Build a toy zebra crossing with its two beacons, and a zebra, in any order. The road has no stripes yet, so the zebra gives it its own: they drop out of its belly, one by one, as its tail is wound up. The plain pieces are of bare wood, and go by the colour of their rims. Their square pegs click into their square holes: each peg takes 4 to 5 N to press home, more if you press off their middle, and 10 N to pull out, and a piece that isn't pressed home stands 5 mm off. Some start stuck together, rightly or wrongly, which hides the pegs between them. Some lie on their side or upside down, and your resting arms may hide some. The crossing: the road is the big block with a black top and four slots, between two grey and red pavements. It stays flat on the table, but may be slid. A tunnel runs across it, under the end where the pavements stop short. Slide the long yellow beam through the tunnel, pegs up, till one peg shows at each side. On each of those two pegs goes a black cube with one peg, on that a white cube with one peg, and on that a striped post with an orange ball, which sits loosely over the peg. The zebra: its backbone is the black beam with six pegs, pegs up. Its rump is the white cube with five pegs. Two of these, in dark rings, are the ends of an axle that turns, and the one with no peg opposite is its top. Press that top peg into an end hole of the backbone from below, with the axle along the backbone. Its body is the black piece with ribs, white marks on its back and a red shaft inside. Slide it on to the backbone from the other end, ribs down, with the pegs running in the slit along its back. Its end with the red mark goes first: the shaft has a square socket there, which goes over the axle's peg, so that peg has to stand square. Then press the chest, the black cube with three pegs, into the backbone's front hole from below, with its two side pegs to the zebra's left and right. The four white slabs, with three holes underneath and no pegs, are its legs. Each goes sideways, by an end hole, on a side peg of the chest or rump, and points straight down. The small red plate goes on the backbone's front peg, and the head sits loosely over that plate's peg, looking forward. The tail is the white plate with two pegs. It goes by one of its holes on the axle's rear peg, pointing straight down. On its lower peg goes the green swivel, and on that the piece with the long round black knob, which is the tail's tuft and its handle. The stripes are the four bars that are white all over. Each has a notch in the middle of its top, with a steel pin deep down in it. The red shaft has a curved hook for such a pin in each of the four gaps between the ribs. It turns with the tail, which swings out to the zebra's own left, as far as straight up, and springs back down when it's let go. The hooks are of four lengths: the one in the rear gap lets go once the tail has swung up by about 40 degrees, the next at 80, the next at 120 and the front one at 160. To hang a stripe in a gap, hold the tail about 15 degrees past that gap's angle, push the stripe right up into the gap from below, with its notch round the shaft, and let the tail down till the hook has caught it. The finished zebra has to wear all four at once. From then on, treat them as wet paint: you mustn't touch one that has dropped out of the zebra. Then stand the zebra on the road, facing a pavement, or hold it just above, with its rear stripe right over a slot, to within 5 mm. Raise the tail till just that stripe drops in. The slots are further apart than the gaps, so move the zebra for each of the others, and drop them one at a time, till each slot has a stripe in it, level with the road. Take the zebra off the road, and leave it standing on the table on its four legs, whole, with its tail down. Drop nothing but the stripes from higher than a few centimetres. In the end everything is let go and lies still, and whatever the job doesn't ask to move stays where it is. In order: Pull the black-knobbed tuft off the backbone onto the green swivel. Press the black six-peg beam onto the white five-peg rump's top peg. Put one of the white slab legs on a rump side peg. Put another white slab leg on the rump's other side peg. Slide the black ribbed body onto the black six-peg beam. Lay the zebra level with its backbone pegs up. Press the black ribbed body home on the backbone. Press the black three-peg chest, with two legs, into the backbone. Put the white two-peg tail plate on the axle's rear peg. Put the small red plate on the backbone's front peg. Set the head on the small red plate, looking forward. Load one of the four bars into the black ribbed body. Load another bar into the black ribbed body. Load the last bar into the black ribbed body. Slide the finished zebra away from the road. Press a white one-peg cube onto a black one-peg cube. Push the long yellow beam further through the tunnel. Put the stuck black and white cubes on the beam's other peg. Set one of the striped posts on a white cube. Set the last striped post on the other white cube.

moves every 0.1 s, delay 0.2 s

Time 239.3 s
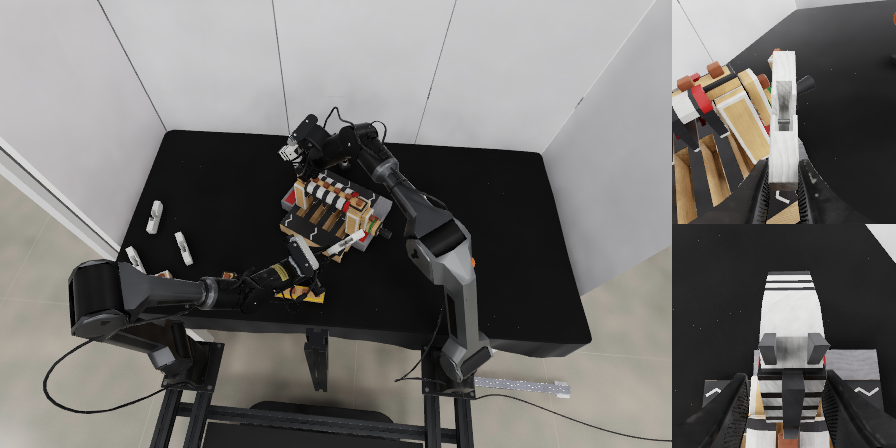C561 R483686394445577531549500587042 L501695342572529563552536423016

R521471473507491494500 L497496501505501501490
R521476462510485489500 L497500501
R522482449516475482500 L498501501
R522486440520469478500 L498500501
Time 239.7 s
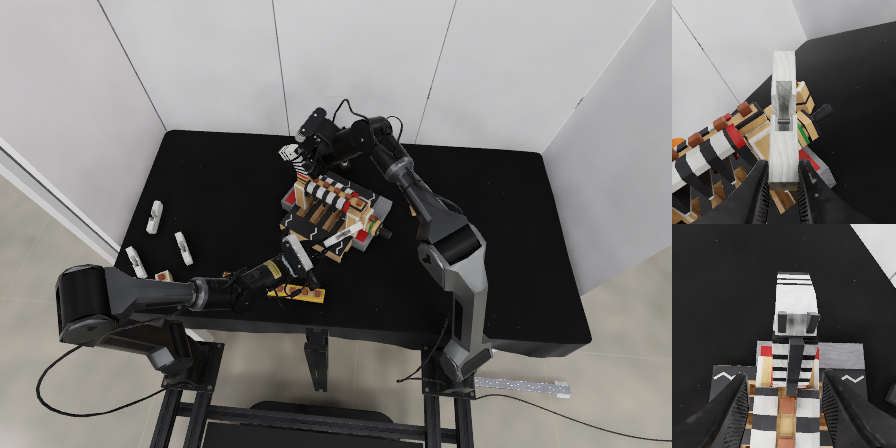C561 R489676387445577532542493590042 L500692343574524563551543425016

R525493434522464476500
R528497434522463475500
R534506437521462474500
R538514439520462474500
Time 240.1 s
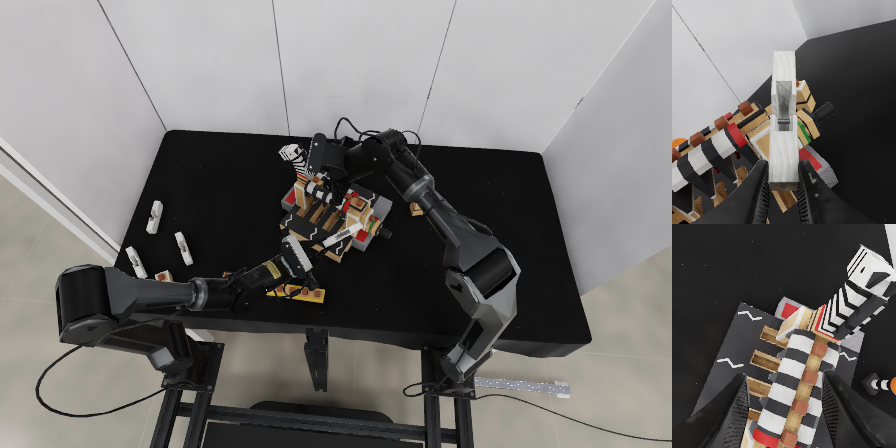C561 R498672367454583530503467594042 L500692343574523563550544425016

R535520450516468478500
R531522459513473481500
R519515476508483489500
R509508487505490494500
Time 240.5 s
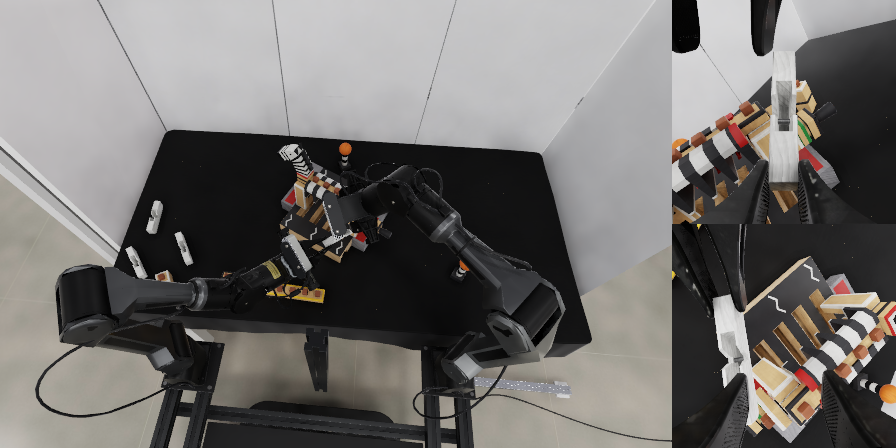C561 R510677348465589529458457580042 L500692343574523564550544426016

R501502496503495499500
R498500499502498500500
R497499500
R497498500
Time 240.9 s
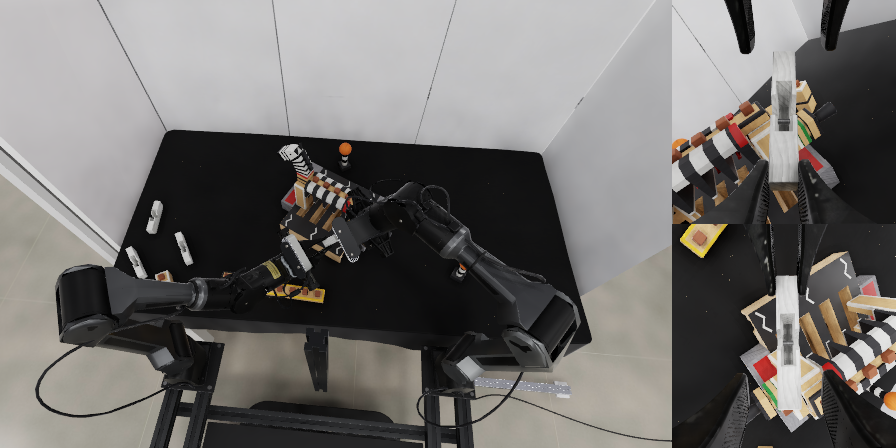C561 R513680345467590529450458575042 L500692343574523564550544426016

R497499500
R497499500
R497499501
R498499501
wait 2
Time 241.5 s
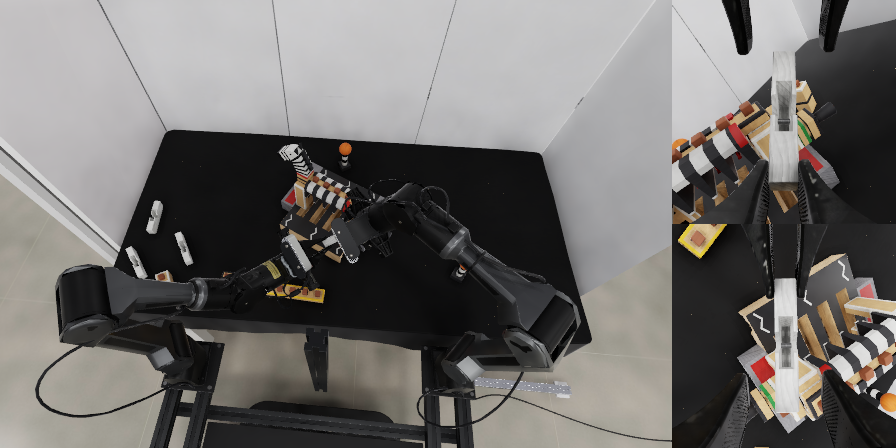C561 R513679345467589530449456574042 L500692343574523564550544426016

hold
R499503501
R498506501
R495512503501500499500
R493518505
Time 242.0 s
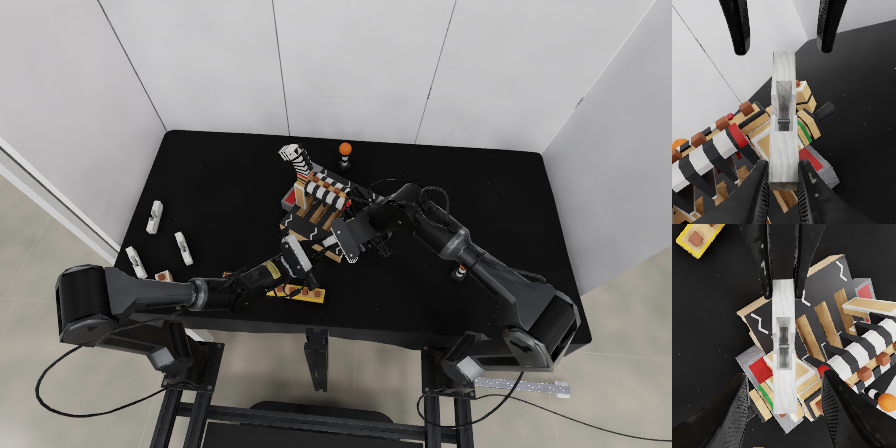C561 R512680345466589530449456574042 L500692343574523564550544426016

R491522508
R491524509
R492521508
R493518506
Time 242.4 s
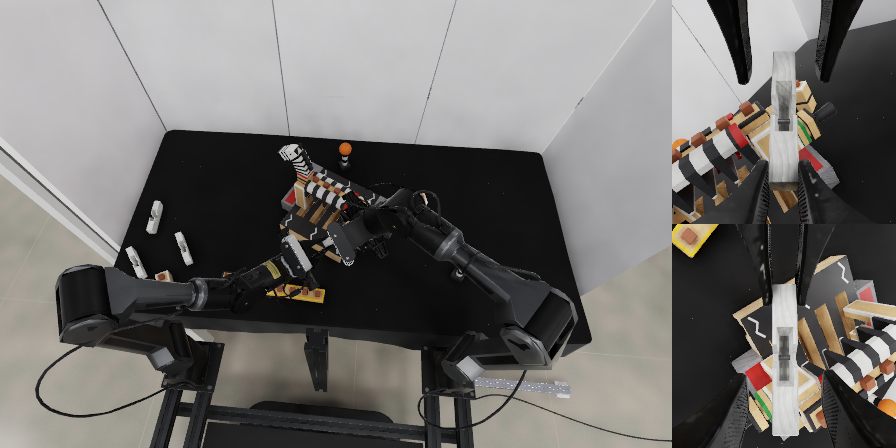C561 R510685347467589531448455573042 L500692343574523564550544426016

R496513504
R497509503
R498506502
R499505502
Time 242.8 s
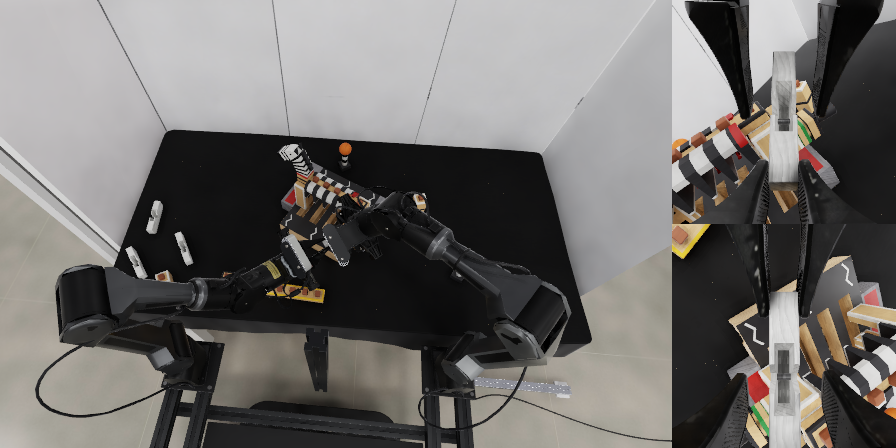C561 R508689348466589531448455573042 L500692343574523564550544426016

R499504501
R500504501
R500504501499502499460
R500504501499502499460
